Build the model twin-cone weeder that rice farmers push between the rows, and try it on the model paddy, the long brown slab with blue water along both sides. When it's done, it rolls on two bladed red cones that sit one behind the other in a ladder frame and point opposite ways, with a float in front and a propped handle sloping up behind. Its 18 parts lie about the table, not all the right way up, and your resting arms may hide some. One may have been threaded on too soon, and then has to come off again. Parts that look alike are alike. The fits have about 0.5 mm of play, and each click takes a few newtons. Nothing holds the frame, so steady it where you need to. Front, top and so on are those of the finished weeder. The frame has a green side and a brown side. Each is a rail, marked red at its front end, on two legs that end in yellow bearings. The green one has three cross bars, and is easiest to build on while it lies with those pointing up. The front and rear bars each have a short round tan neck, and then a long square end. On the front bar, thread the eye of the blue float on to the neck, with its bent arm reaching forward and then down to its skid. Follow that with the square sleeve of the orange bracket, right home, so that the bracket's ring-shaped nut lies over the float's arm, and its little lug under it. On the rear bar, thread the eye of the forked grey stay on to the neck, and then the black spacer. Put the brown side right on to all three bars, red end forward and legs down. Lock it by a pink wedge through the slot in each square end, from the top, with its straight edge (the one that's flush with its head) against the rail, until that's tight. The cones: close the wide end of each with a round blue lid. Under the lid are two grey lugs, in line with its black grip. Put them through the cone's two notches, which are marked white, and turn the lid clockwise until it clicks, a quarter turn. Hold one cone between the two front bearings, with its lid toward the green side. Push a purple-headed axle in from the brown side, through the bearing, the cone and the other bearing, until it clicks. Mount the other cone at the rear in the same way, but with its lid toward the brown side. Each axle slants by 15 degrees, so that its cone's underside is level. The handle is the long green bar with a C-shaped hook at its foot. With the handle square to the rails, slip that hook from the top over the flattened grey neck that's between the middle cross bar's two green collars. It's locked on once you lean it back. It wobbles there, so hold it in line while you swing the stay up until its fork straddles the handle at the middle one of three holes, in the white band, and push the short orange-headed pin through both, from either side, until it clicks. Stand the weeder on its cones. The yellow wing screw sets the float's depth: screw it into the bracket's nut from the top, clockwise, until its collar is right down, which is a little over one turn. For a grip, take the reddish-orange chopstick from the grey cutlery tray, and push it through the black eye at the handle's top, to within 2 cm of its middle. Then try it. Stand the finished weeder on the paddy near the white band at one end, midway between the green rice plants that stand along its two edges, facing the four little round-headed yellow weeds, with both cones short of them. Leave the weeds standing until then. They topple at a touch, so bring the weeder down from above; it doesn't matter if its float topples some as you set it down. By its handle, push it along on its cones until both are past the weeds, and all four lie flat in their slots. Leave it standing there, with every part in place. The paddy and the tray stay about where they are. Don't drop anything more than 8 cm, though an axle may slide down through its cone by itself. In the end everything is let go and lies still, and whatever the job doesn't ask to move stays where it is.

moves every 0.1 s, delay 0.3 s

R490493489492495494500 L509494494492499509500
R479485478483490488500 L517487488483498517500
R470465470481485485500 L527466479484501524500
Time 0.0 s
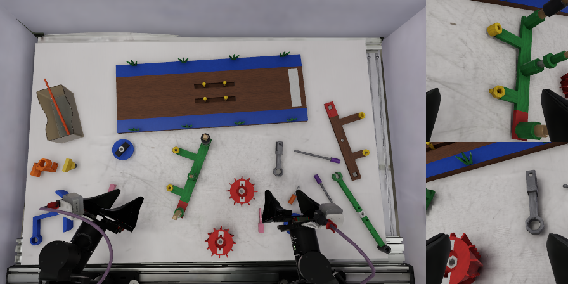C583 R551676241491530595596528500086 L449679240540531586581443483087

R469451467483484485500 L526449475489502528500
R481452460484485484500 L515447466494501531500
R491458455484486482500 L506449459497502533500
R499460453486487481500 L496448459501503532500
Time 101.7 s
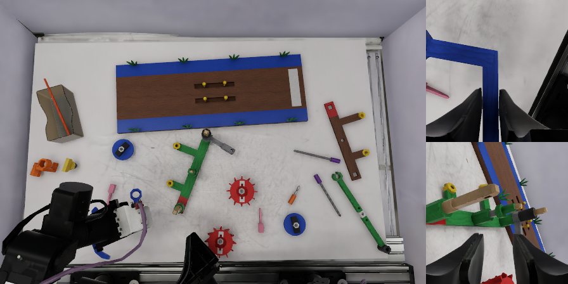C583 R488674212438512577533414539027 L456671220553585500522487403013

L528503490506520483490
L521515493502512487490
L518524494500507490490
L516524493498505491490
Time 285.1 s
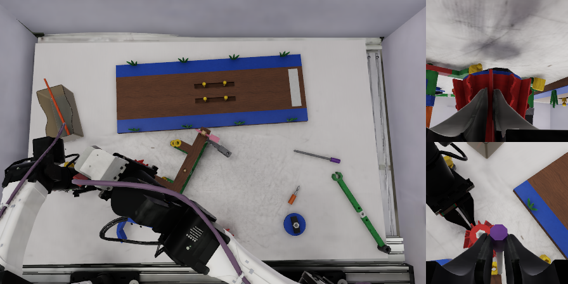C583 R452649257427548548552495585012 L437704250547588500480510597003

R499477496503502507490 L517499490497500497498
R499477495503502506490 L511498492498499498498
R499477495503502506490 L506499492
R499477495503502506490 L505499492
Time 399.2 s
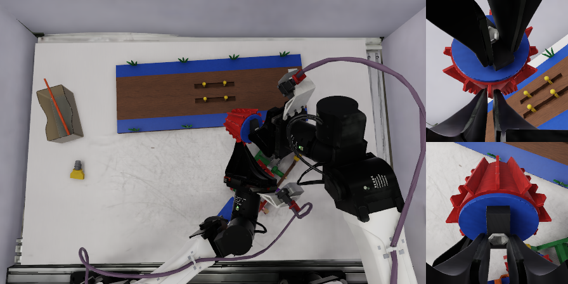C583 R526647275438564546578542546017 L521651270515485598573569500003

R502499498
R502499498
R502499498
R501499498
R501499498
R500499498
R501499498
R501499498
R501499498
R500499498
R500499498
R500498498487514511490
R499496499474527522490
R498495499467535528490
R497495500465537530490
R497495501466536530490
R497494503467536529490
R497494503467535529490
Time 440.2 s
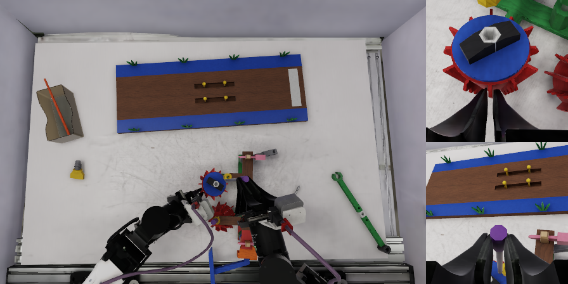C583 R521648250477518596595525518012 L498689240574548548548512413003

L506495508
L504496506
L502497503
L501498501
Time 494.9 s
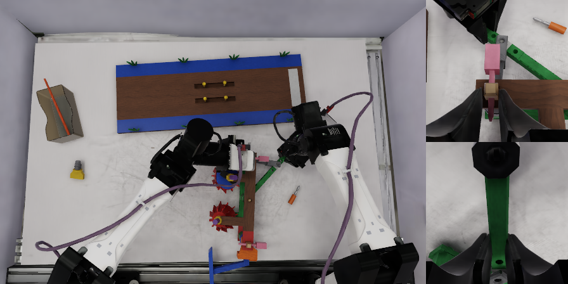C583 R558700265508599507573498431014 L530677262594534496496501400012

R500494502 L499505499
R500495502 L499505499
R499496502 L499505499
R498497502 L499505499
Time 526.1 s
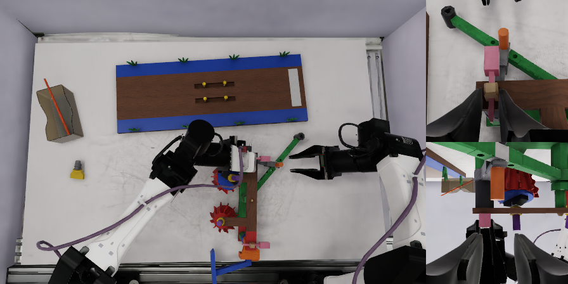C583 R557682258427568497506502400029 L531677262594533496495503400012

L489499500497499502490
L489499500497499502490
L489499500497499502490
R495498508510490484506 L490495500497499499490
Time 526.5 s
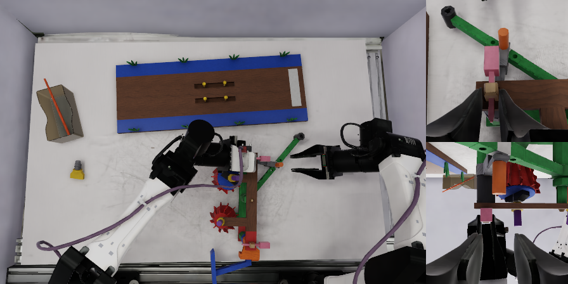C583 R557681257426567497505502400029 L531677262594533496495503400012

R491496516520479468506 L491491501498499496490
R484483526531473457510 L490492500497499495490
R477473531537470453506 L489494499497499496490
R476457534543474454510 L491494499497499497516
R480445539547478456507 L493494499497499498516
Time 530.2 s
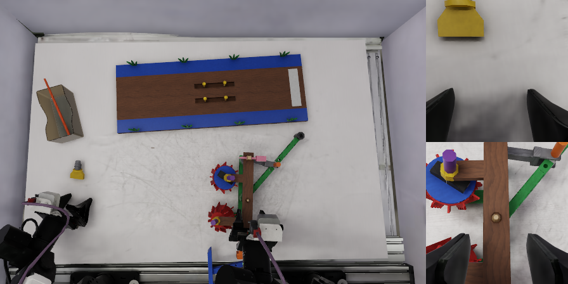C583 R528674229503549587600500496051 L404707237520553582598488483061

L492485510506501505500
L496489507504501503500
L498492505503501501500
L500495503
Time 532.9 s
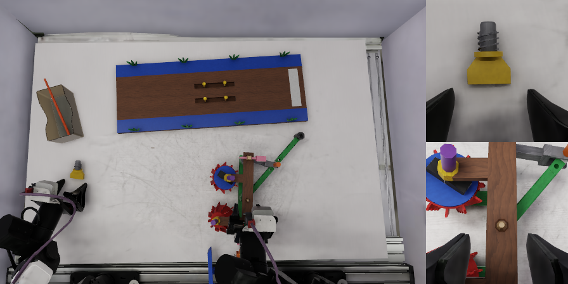C583 R527680233502550587600499498051 L400706248516546587599497484061

R502510507 L498502510501499503500
R503510506 L498503509500499503500
R502508505 L496500508501498503500
R500505505 L496498506501498503500
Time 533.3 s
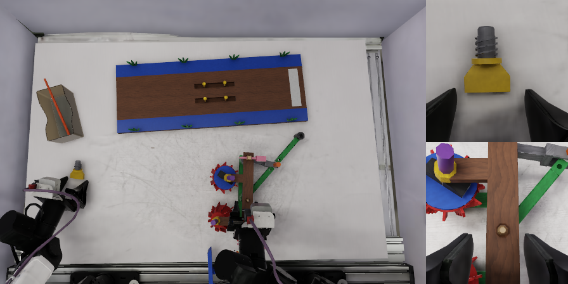C583 R527683234502550587600499498046 L401708250516547587599496484057

R499502504 L495498504501498503500
R499502504 L495498504501498503500
R500502504 L495498504501498503500
R500502504 L495498504501498503500
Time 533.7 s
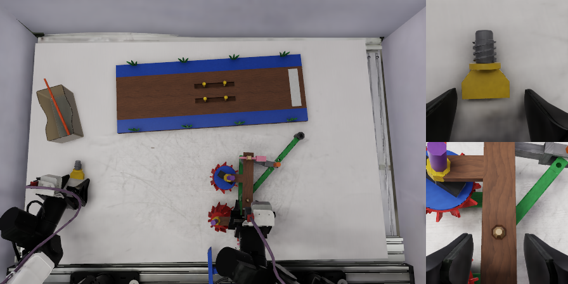C583 R527684234502550586600498498046 L401709251517547587598496483057

R500502503 L496498504501498503500
R500502502 L497499503501499503500
L498499502
hold
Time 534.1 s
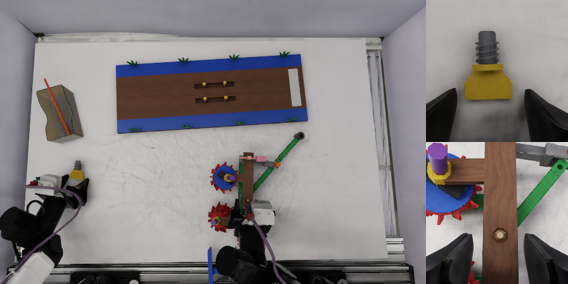C583 R527685235503550587600499497046 L401708251515547587599498484057

hold
hold
hold
R501500499500501499479 L502501499500500500493
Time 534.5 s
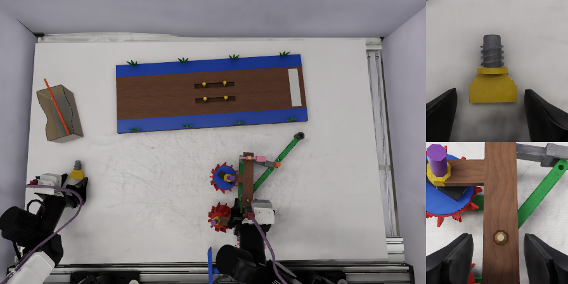C583 R527685235503550587600500497046 L400708252514546587599499485057

R502500499500501499479 L503502499500500500493
R502500499500501499460 L503502499500500500460
R501499499500500500472 L503503498499500499460
R503492499499500499472 L503499493496500497460
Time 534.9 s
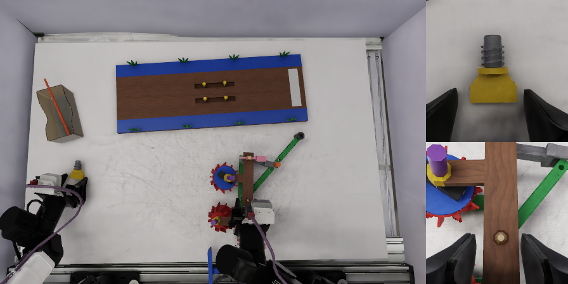C583 R527685235503550587600499497028 L400708252514546588599500485051

R505485499498500497472 L504493489494500495461
R504476500498500498490 L503480490494500496461
R504467501 L501469492496500497461
R501460504501501500490 L499465496499500499490
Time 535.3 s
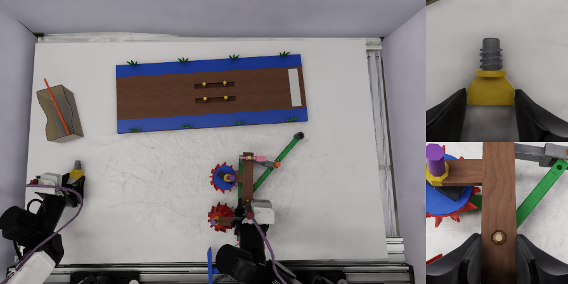C583 R527685235503550586600499497028 L400708252514547587599499485040

R498454507504501504490 L498469497500500499490
R495457509507502506490 L500486494498500498490
R494462509508502507490 L501497492497500497490
R495467508508502507490 L502502492496500497490
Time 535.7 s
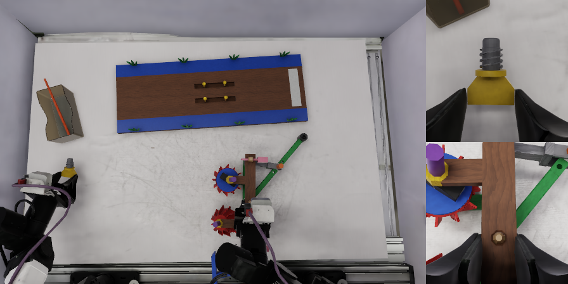C583 R529683234506555583600492498028 L399696253513545588599502485040

R495468508508502507490 L501502493497500497490
R494467509508502508490 L500500494
R493467509509502509490 L499498495
R493469509509502509490 L500498496
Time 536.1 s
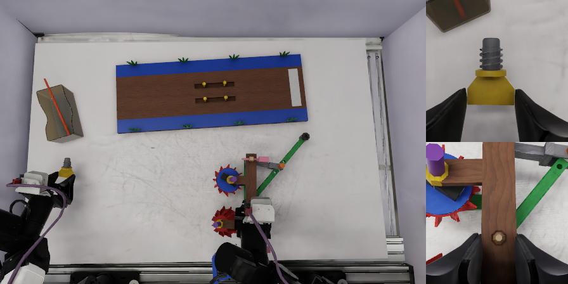C583 R530681234506556582600491498028 L399694253513546588599501485040

R496476507507502507490 L501497498
R499486505505502504490 L502498500
R500494504504502501490 L502499500
R501499503
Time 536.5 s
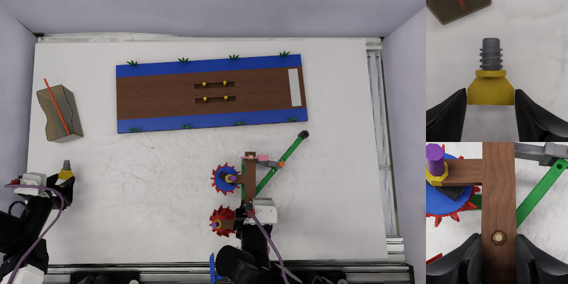C583 R528674235503553585600498498028 L399694252513547587599499486040

R501500502
R500502501
R500503500
R500504499
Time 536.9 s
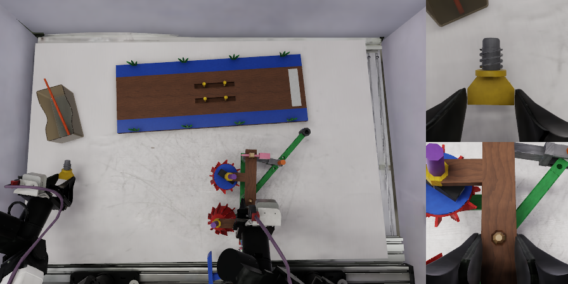C583 R528672236503551586600499497028 L399694252514547587599498485040

R500505499
R500505499
R500505499
R500505499
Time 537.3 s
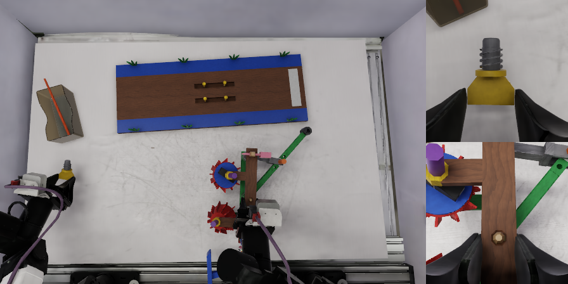C583 R528672237504549587600500496028 L399694252514547587599498485040

R501505499
R501505499
R501505499
R500504499
R500503499
R500502499
R500502499
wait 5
R488493507503494492490
R477485515506488485490
R467478521509485480490
R459468525512484481490
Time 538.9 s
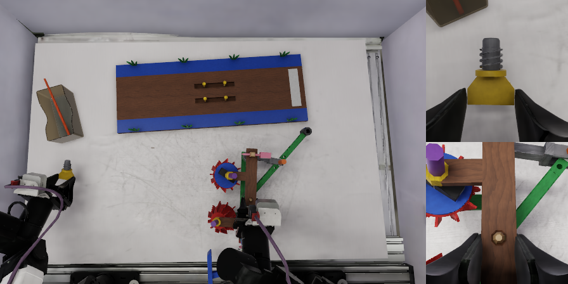C583 R528673237504550587600498496028 L399694252514547587599498485040

R455459526514485483490
R456457525515487483490
R458460523515488482490
R459464521515489480490
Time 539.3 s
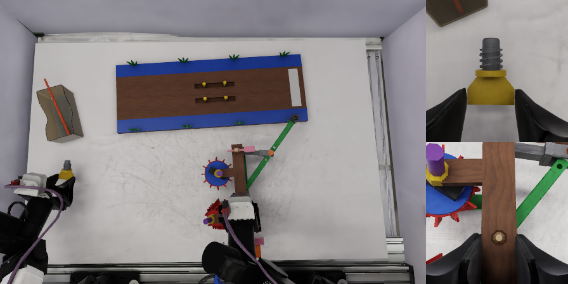C583 R519672241501546589596476512028 L399694252514547587599498485040

R459468520515490479490
R458468519515490479490
R457469519515491480490
R457469518515491480490
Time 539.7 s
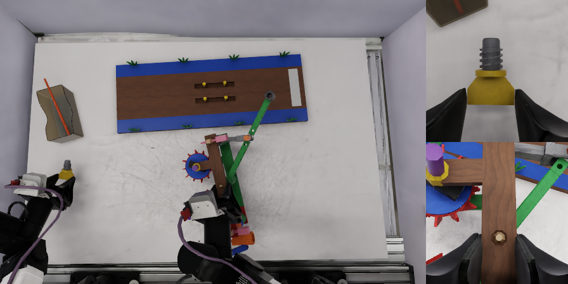C583 R506668247497537593588456520028 L399694252514547587599499485040

R458470516516492479490
R458473513515493479490
R459476509515494478490
R459478507514495478490
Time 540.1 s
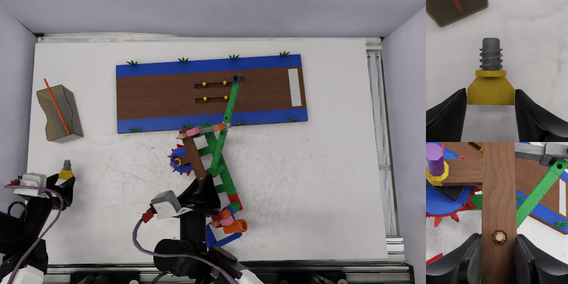C583 R496667251495529596575438523028 L399694252514547587599499485040

R461480504514495478490
R462482503514496478490
R464484500513497478490
R464486498512498477490
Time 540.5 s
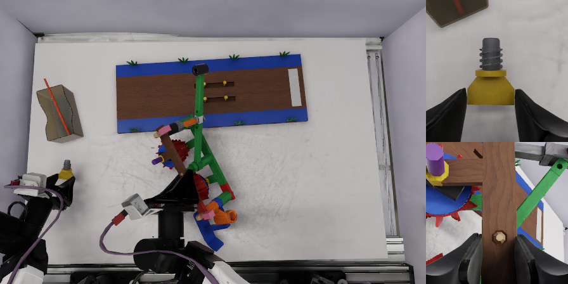C583 R482668253493518598554418519028 L399694252514547587599499485040

R465488495511498477490
R465491493511499476490
R467496490510499476490
R468500488509499475490
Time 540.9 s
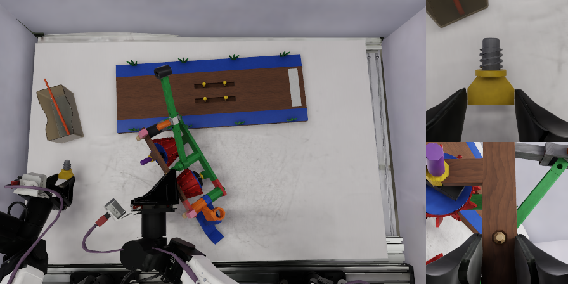C583 R474671253494511599535407512028 L399694252514547587599499485040

R471504488507498478490
R473505488505497481490
R479496492504497488490
R484487496503496494490
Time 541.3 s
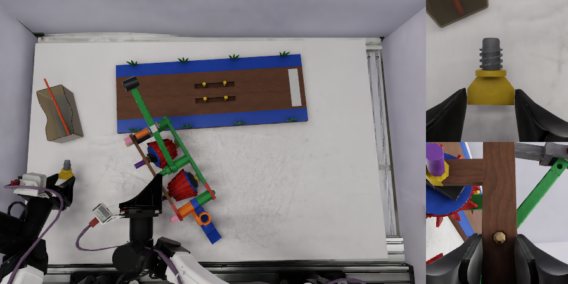C583 R465679249497503600509400503028 L399694252514547587599499485040

R487481499502496498490
R487479501502495500490
R486480501502495500490
R486481501501494500490
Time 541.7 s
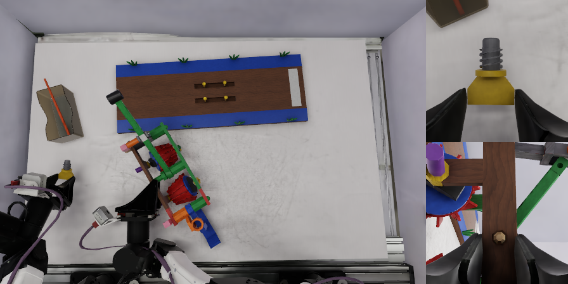C583 R463683247499501600499400501028 L399694252514547587599499485040

R487484501501494500490
R489489501501495499490
R492492500500496499490
R495493500500497500490
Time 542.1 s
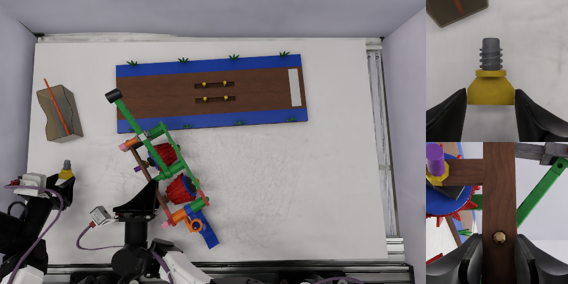C583 R462680247499500600500400500028 L399694252514547587599499485040

R497495499
R499496499
R501496500
R502496500
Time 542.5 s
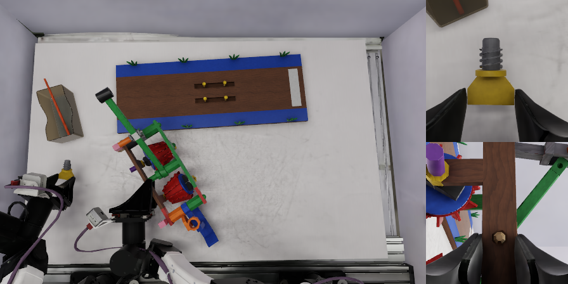C583 R460679247495500600498400500028 L399694252514547587599499485040

R502495500
R503495500
R502495500
R502495500
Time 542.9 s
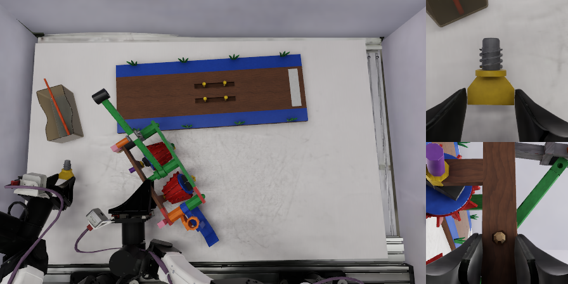C583 R459679247494500600497400500028 L399694252514547587599499485040

R501495500
R501497500
hold
hold
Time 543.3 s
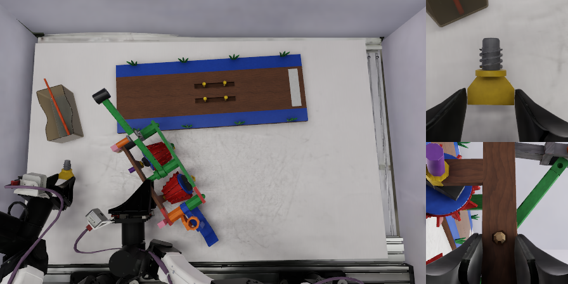C583 R459678247494500600499400500028 L399694252514547587599499485040

R501502500
R501502500
R501502500
R501507500
R501511500500500500490
R501515500
R501518500
R501521500
R501525500
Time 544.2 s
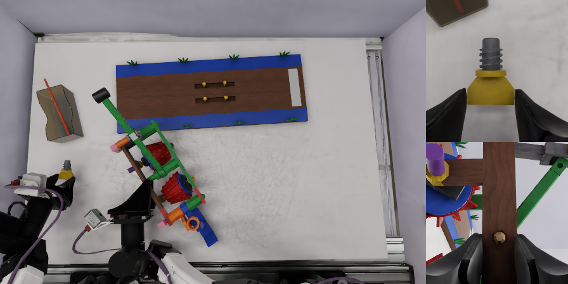C583 R459678247494500600500400500028 L399694252514547587599499485040

R501529500
R501532500499500496490
R500534500499500495490
R500534500499500494490
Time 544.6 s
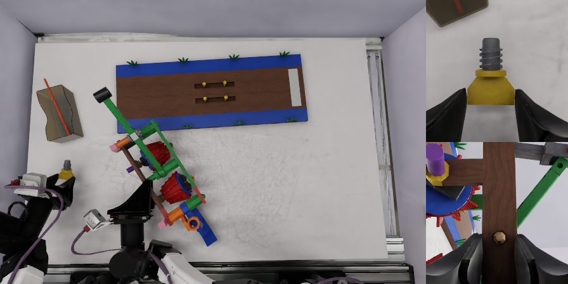C583 R459677247494498600503400499028 L399694252514547587599499485040

R500535500499500493490
R500535500498500493490
R500535500498500492490
R500534500498500492490
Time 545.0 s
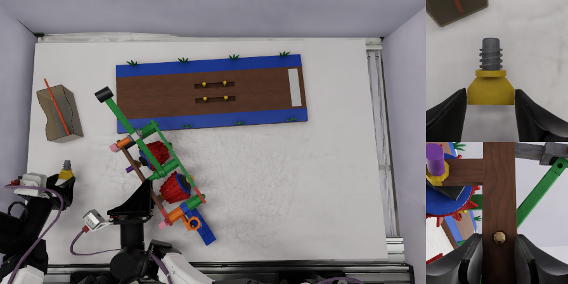C583 R459676247494498600506400498028 L399694252514547587599499485040

R500534500498500492490
R501532500498500492490
R501525500499500494490
R501514500499500496490
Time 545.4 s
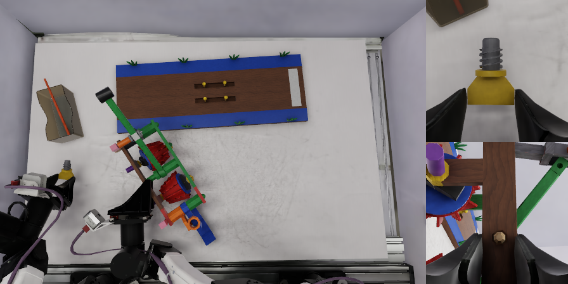C583 R459679247494498600505400498028 L399694252514547587599499485040

R500502500
R500497500
R500498500
R500498500
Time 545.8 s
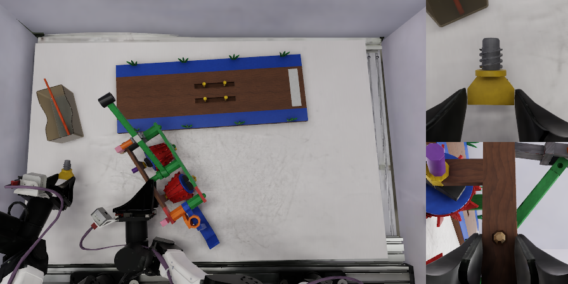C583 R460686247494500600498400500028 L399694252514547587599499485040

R500498500
R500498500
R500498500
R500498500
R500498500
R500498501
R500498500
R500498500
R500498500
R500498500
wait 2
R500501500
R500503500
R500506500
R500508500
R500508501
R499508500
R500508501
R500508501
R500508501
R500508500
R500508500
R499508500
R499507500
R499507501
R499507500
R499507500
R500507500
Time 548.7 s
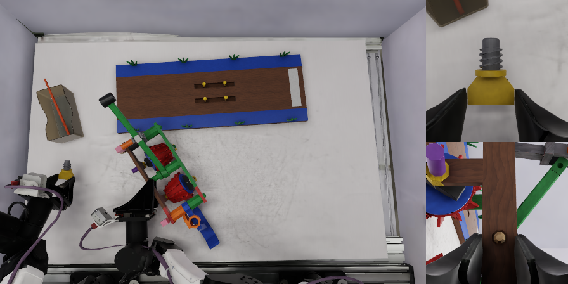C583 R460686247494499600499400499028 L399694252514547587599499485040

R500500500
hold
hold
hold
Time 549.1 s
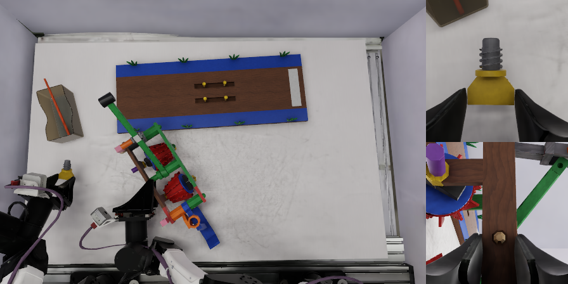C583 R459686247494499600499400499028 L399694252514547587599499485040

R500499500500500500518 L497502502495502505490
R500498500500500500518 L495503503490504510490
R499498498500500500518 L493500506488506513490
R498497497 L492496511488508515490
R490497489500500497500 L494496510487508514490
R482497482500500496500 L495498507486508514490
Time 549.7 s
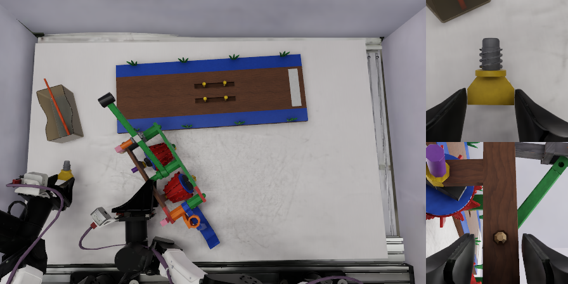C583 R460686247494499600501400499044 L398694252512551585598504483040

R476485479500498499500 L497498505486509513490
R476472480501497501500 L497497503486509513490
R485447490502495507500 L498496502486510513490
R491426501503494512500 L499496501486510513490
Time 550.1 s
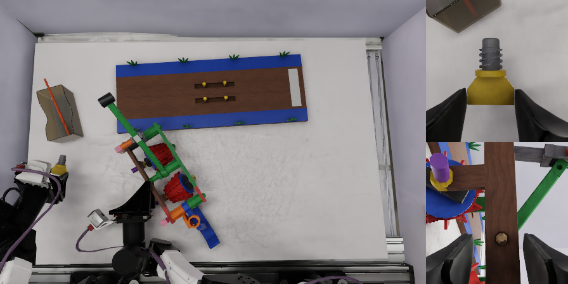C583 R455686244493499600503400499045 L396691256511560579596516475040

R497409505504492516500 L500495501486511513490
R499390504505489522500 L500495500486511513490
R500391512505486531500 L501494499486512512490
R501405519505483536500 L502494498486512512490
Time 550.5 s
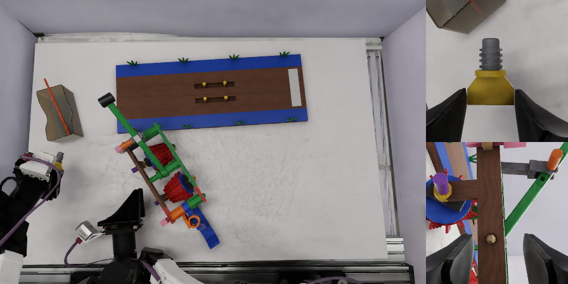C583 R450679240487498599508400499045 L395688258509569572591525465040

R501432535503480542500 L502493497486512512490
R500455547502477546500 L503493496486512512490
R499468553500474549500 L503492495485513512490
R499468553500471552500 L502492494485513512490
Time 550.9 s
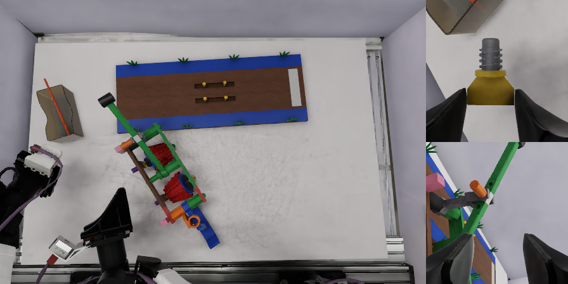C583 R449653244476489597542409500045 L395685259507576564583531454040

R501461546499468553500 L503491493485513511490
R501454539499465554500 L503492492485513511490
R504450531497463553500 L504491491485513511490
R507444525496461553500 L504491491486514511490
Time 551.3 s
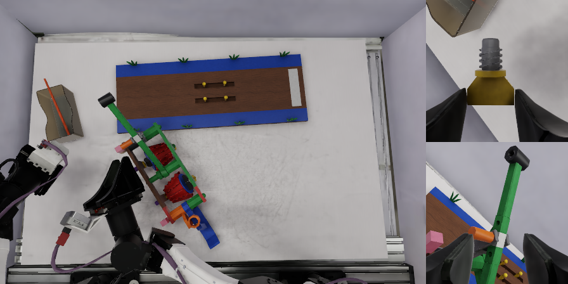C583 R449654261465483592571431514045 L395682259505582557575535443040

R512440518495459551500 L504491490485514510490
R516438512494458549500 L504490489485514510490
R522439504492456545496 L504489489485515511490
R525441497491454542500 L505489487484515511490
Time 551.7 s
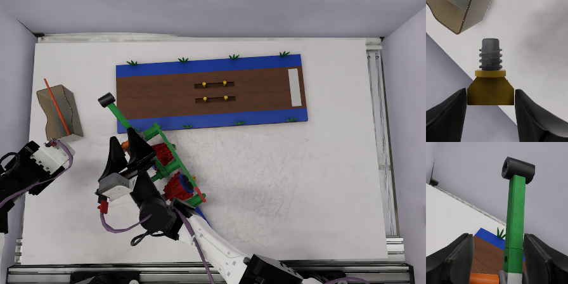C583 R451654277449472581586478546045 L395677259502588548562536431040

R531445489488452538500 L508489487484516512490
R535446483487451535500 L510489488484517512490
R541455476483450529500 L518491490484518512490
R544460471481449524500 L524493491485518512490
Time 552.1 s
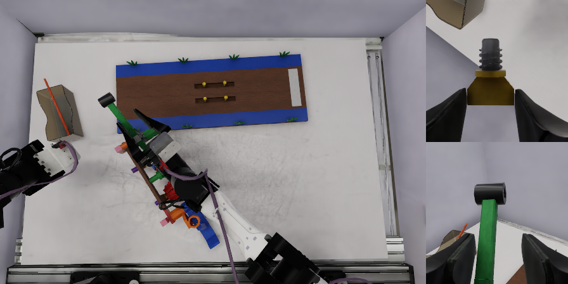C583 R457649285436462566564520574042 L396673258498592539549535420040

R535470471480450519500 L534496493486520513490
R524477474481451515500 L541498494487521514490
R501490479483454511500 L552498493487524517490
R483507488485456508500 L560498492488527519490
